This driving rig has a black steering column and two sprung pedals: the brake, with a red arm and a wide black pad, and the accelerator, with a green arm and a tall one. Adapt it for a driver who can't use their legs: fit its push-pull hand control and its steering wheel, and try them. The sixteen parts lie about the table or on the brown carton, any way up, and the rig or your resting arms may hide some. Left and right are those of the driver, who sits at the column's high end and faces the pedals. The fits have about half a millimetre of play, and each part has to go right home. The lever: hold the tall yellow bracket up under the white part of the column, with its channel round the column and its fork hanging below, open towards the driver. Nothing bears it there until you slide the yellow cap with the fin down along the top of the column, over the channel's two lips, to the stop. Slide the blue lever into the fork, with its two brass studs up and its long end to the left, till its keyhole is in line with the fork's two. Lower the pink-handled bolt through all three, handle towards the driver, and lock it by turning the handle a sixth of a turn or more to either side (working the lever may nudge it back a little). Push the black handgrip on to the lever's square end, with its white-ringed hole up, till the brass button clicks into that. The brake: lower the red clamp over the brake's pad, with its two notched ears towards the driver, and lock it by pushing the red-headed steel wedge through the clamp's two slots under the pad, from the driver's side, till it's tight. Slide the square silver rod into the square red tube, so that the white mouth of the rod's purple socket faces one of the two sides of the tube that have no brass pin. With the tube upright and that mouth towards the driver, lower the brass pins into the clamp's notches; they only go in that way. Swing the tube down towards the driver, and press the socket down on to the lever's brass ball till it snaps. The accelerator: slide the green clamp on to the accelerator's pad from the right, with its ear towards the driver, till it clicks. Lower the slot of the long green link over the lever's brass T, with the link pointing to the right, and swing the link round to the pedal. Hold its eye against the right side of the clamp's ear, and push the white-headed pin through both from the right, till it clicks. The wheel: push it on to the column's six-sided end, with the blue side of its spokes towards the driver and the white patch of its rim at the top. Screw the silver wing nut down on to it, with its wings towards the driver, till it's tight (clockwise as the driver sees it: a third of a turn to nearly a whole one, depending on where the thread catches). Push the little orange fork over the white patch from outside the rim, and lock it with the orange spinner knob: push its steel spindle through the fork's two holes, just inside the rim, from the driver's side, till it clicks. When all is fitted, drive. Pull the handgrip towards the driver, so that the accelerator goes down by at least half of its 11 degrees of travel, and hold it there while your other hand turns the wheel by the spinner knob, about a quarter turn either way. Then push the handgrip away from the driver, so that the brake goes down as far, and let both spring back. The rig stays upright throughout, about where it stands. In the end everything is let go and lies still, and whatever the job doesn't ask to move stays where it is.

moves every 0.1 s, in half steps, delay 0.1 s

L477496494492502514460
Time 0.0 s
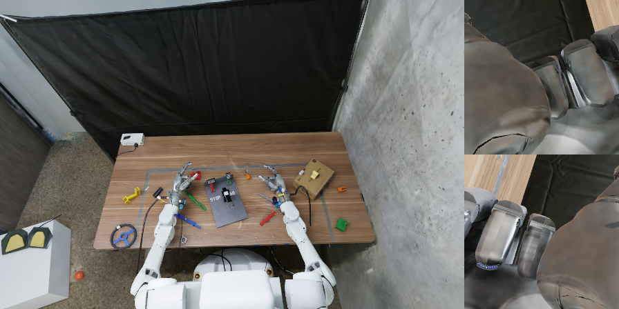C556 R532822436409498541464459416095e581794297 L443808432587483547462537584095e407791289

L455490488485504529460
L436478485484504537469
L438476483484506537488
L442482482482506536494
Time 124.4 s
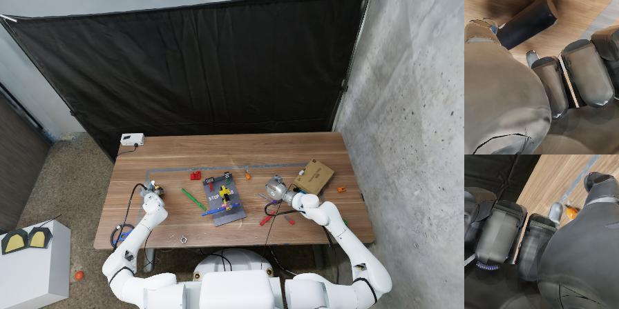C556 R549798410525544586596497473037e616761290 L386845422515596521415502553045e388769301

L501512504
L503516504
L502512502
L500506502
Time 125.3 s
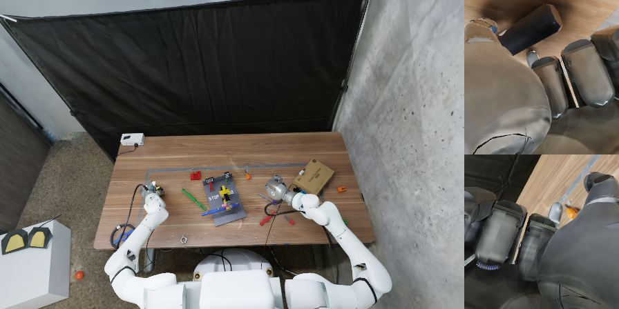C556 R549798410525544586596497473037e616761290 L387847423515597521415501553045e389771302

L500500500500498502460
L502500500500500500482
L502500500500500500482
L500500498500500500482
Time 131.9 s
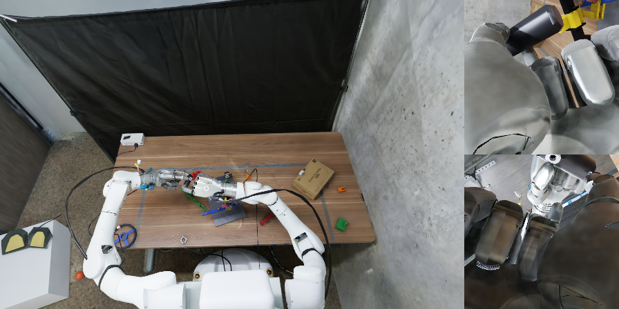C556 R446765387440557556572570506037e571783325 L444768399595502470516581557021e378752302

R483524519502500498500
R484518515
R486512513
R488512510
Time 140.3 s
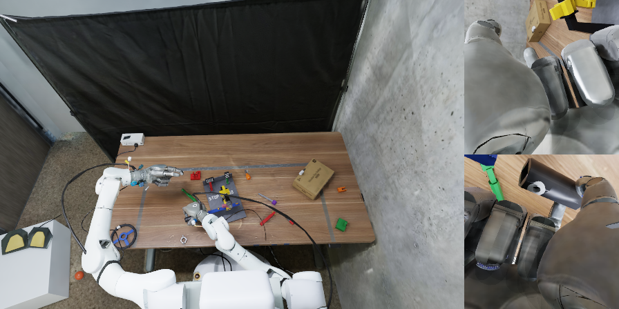C556 R435827372476597496531503405021e540800293 L433767403595502470517580557036e378748305

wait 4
L510508510514504508506
L520516523525510516506
L531518525530514519500
L531516527532514519500
L531514525532514519500
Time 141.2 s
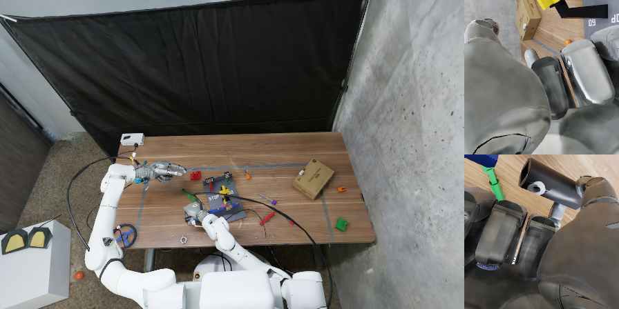C556 R435827372476597496531503405021e540800293 L436771407592518465512571569041e380749308

L535514522530516519500
L538512519530516519500e508494519
L540508517532518517500e508492519
L537508514530520519500
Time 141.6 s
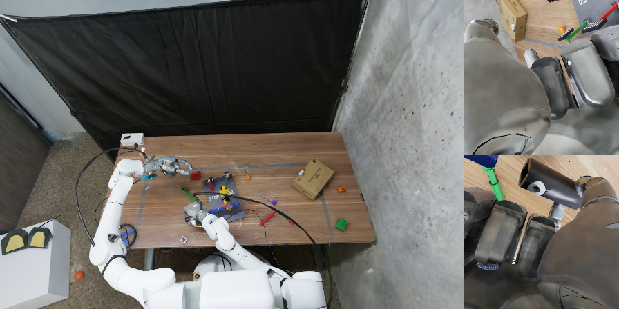C556 R435827372476597496531503405021e540800293 L442774411584538462512556582041e382750312

L537508516530518517500
L541506513529518515500
L542506509529520515500
L545504504529524515500
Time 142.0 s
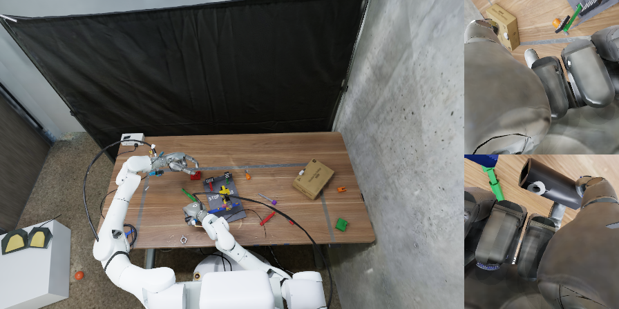C556 R435827372476597496531503405021e540800293 L449776414573556462517540590041e384750315

L547502502529524515500
L545504502529522513500
L545504500529522513500
L548506493527526513500
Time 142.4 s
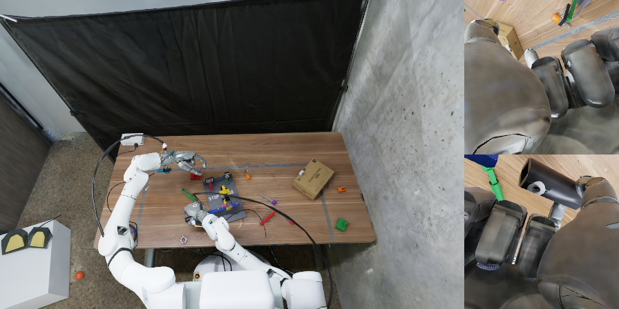C556 R435827372476597496531503405021e540800293 L457778415560571464528523593041e387751319

L546506487527528513500
L546506487527526513500
L545508488525526514500
L545508481525528512500
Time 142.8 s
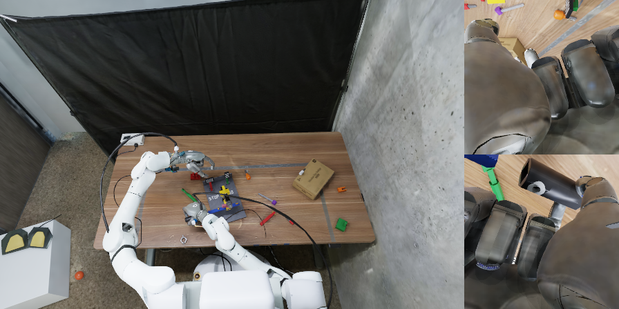C556 R435827372476597496531503405021e540800293 L466780413546583469543509590041e390752322

L545508481525528512500
L539512479523528512500
L540512474523530512500
L538514473523532512500
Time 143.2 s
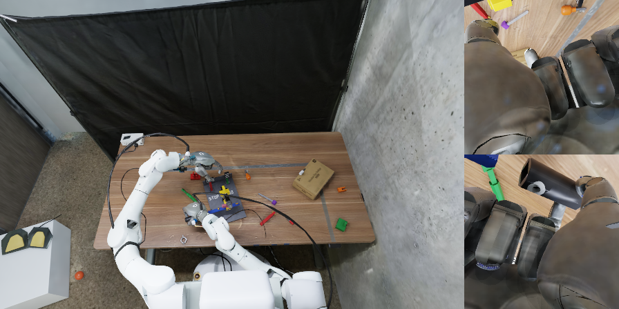C556 R435827372476597496531503405021e540800293 L474782409533591476560500580041e394752326

L535514471521532512500
L533516472521530512500
L529516472521530512500
L526520467519532513500
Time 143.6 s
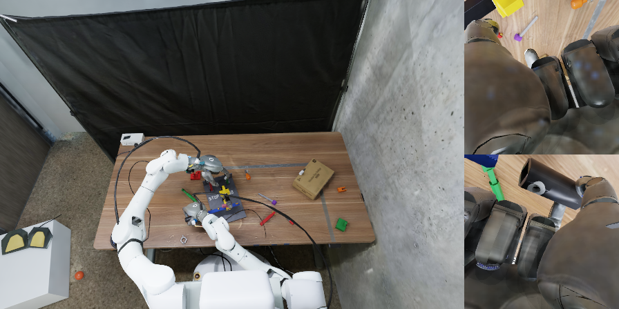C556 R435827372476597496531503405021e540800293 L480786403519597484576495565041e397752329

L522520465517534513500
L518522464517534513500
L516524465517534513500
L513532471514528510500
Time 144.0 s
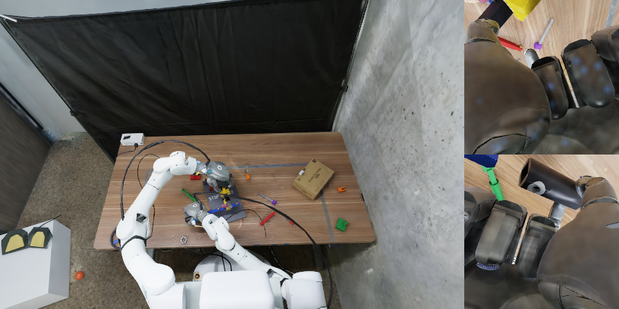C556 R435827372476597496531503405021e540800293 L483791396507600494589497545041e400751332

L512536477509520506500
L509536482505514507500
L508526486503510504500
L505520493
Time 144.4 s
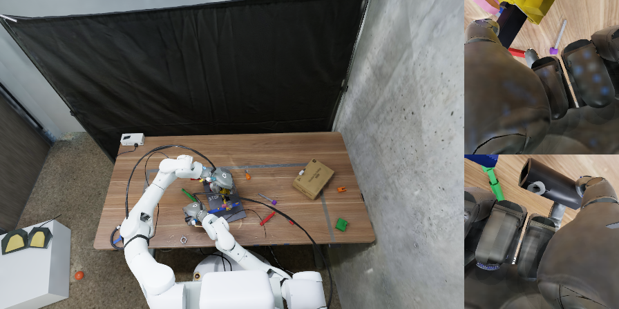C556 R435827372476597496531503405021e540800293 L485797392501600500595499532041e403752333

L502520498
L500520498
L502516498
L500514500e495498497
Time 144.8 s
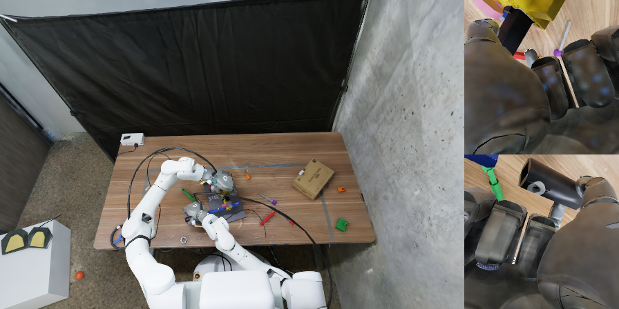C556 R435827372476597496531503405021e540800293 L485801392500600500595500531041e404754333

L502514500e496496499
L498516500
L498510500
L498504500
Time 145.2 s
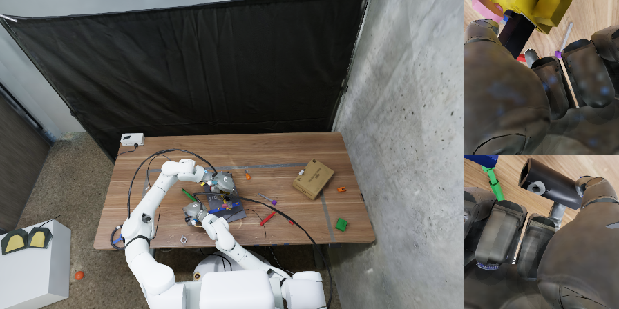C556 R435827372476597496531503405021e540800293 L486804392501600500595499531041e403754333

hold
hold
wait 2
R507500503 L500502500500500500460
R513500504 L500502500500500500460
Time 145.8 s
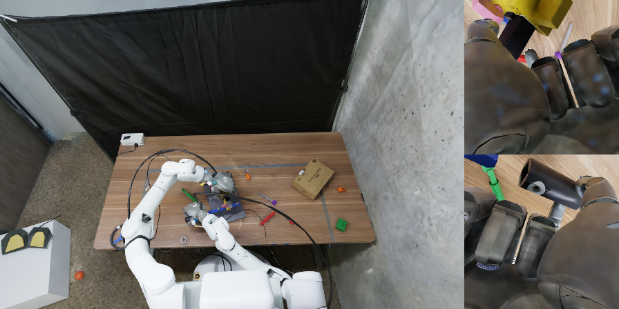C556 R436827372476597496531503405021e540800293 L486804392501600500595499531029e403754333

R515498505 L500500500500500500486
R513498506 L500500500500500500485
R513498506 L500500500500500500485
R515500505
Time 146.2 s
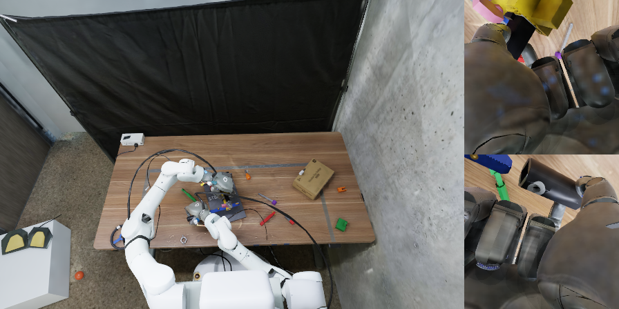C556 R438827373476597496530503405021e542800293 L485804392501600500595499531018e403754333

R511500504
R504500501
hold
hold
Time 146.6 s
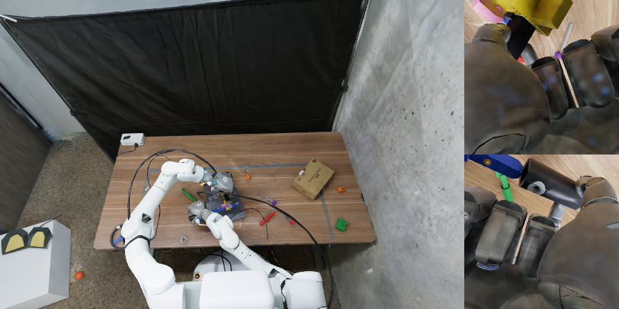C556 R440827373476597496530503405021e543800293 L485804392501600500595499531018e403754333

hold
R498498502498502500490
R496498503
R499498504
R503498506
R505498505
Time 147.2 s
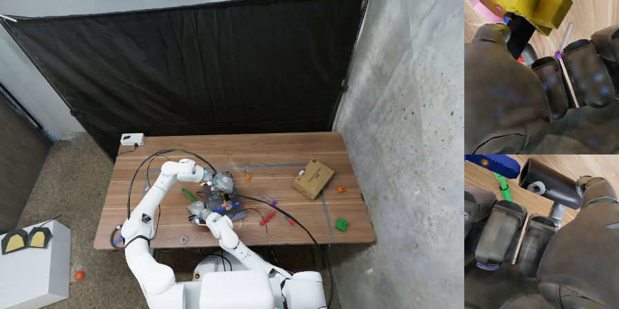C556 R440827373476597495530502405021e542800293 L485804392501600500595499531018e403754333

R507498505
R507498505
R507498505 L498500498
R509498504 Le492490499
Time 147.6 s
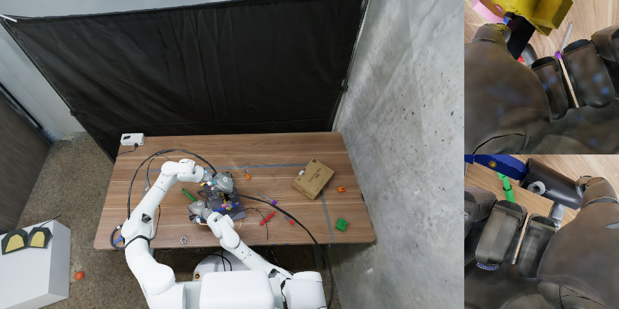C556 R441827374476597495530503405021e543800293 L485804392501600500595499531018e403754333

R513498506 Le490488500
R515500505 L496500499
R515500505 L496500499
R513500506 L495500497
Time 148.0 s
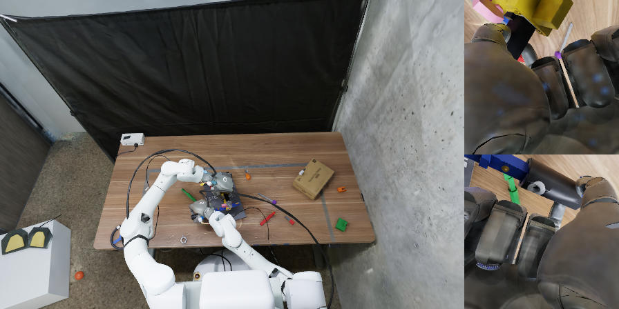C556 R443826375476597495530503405021e545800293 L485804392501600500595499531018e402753333

R515500505 L495500497
R515500505 L496500499
R515500505
R515500505
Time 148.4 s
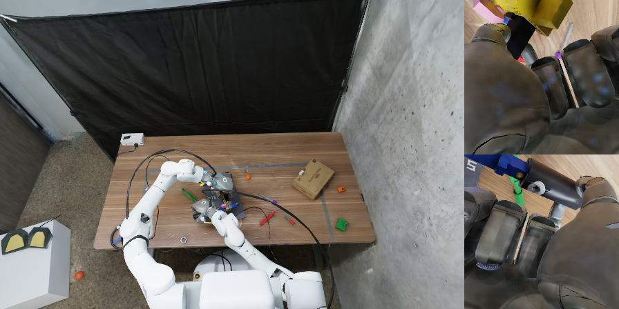C556 R446826376476597495530503405021e547801293 L485804391501600500595499531018e402753333

R515500505
R518500509
R518500511
R523502512 Le490486500
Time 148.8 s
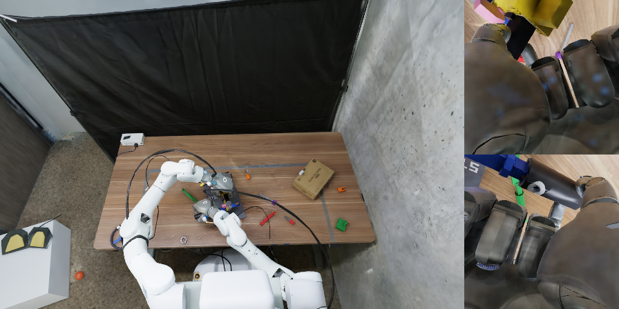C556 R447826375475597494531502405021e548801293 L485804391501600500595499531018e402753333

R525502514 Le490486500
R519502513
R512500510
R508500509
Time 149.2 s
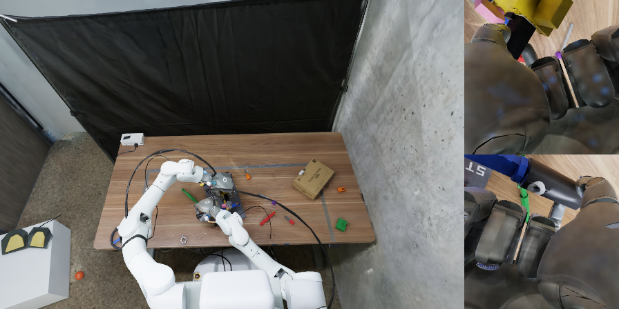C556 R450826376475597494531502405021e550801293 L485804391501600500595499531018e401752333

R508500509
R506500509
R505500507
R505500507
R505500507
R505500505
R507500507
R510500508
R514500508
R516500509
R514502512
